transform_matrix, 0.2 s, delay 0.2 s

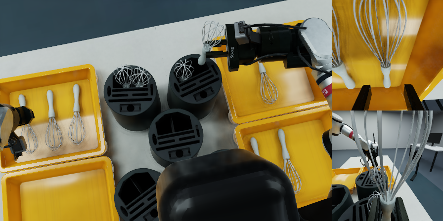R 462 -138 309, 17 98 -11, 98 -17 -3, 14. L 460 449 74, 25 7 -96, -6 100 5, 43. Camera 146 41 1097, 23 -5 -97, -21 -98 0
right matrix: 0.045 0.985 0.167 0.462 0.106 -0.171 0.980 -0.138 0.993 -0.027 -0.112 0.309; gripper: 0.014
left matrix: -0.965 -0.062 0.255 0.460 -0.046 0.997 0.068 0.449 -0.258 0.054 -0.965 0.074; gripper: 0.043

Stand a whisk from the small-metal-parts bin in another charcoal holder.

right matrix: 0.046 0.986 0.162 0.462 0.109 -0.166 0.980 -0.135 0.993 -0.028 -0.115 0.283; gripper: 0.000
left matrix: -0.965 -0.062 0.256 0.461 -0.046 0.997 0.068 0.449 -0.259 0.054 -0.964 0.054; gripper: 0.041
